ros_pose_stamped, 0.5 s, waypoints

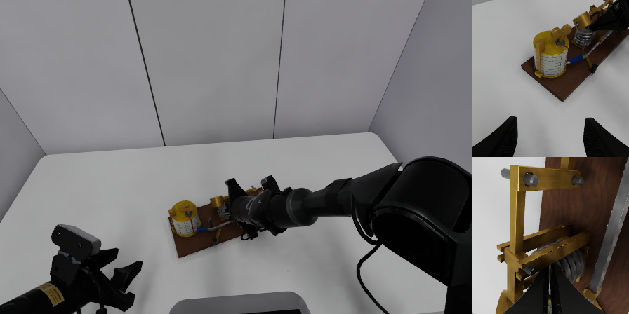R 380 -25 70, 62 30 -73, -65 -32 -69, 0. L 212 184 152, 70 -41 -59, -51 -86 -1, 52. Camera -36 -13 635, 73 -4 -69, -7 -100 -1
right_pose: {position: {x: 0.3796, y: -0.0250, z: 0.0697}, orientation: {x: -0.789, y: 0.490, z: -0.198, w: 0.313}}
right_gripper: {position: 0.0000}
left_pose: {position: {x: 0.2118, y: 0.1845, z: 0.1518}, orientation: {x: 0.860, y: -0.236, z: 0.437, w: 0.115}}
left_gripper: {position: 0.0518}

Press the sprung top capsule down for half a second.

right_pose: {position: {x: 0.3544, y: -0.0319, z: 0.1037}, orientation: {x: -0.790, y: 0.485, z: -0.197, w: 0.320}}
right_gripper: {position: 0.0132}
left_pose: {position: {x: 0.2122, y: 0.1851, z: 0.1518}, orientation: {x: 0.860, y: -0.235, z: 0.437, w: 0.122}}
left_gripper: {position: 0.0526}
